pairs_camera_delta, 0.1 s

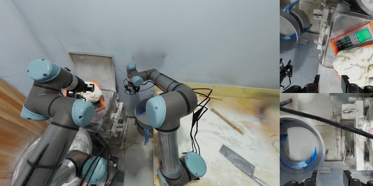R -67 -1 1024, -1 66 75, -99 -13 10, 46. L -310 -16 635, -1 18 98, -100 6 -2, 40. Camera 901, 1 -66 -75

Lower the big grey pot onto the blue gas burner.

done
